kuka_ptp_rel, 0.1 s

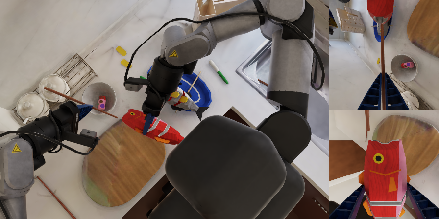R joints -90 -75 84 -115 45 -50 111, 264 -24 407, -24 66 -71, 26 -66 -70, 77. L joints -64 64 -46 -90 -62 -65 40, 438 78 422, 5 -73 -68, -30 64 -71, 5. Camera 141 30 1240, 15 -15 -98, -70 -71 0

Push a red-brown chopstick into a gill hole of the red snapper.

R: GRIP(36.7)
L: PTP_REL {A1 0.23, A2 -0.84, A3 -0.47, A4 0.10, A5 -0.65, A6 0.73, A7 0.03}
L: GRIP(0.0)
